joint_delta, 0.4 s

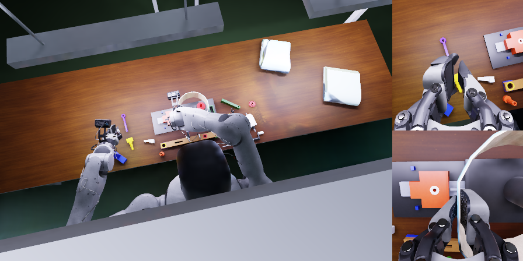R joints -140 103 128 -80 98 40 4, 511 36 148, 50 1 -87, 2 -100 0, 3. L joints 7 16 -16 -129 -6 12 -36, 421 373 294, 76 -15 -63, -20 -98 0, 0. Camera 63 16 1425, 23 -4 -97, -20 -98 -1

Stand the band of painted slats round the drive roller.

R460506488513501491472497
